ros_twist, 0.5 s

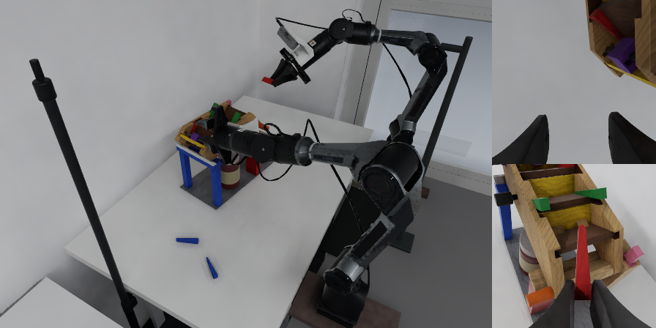R 365 -84 321, 58 57 -58, 79 -56 23, 9. L 428 201 288, 95 -22 -23, -21 13 -97, 36. Camera -27 787 775, 38 -68 -63, -87 -49 0

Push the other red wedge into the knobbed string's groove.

right_twist: {linear: {x: -0.001, y: -0.001, z: 0.001}, angular: {x: 0.00, y: 0.00, z: 0.00}}
right_gripper: {position: 0.000}
left_twist: {linear: {x: -0.038, y: -0.128, z: 0.028}, angular: {x: 0.28, y: -0.32, z: -0.52}}
left_gripper: {position: 0.036}
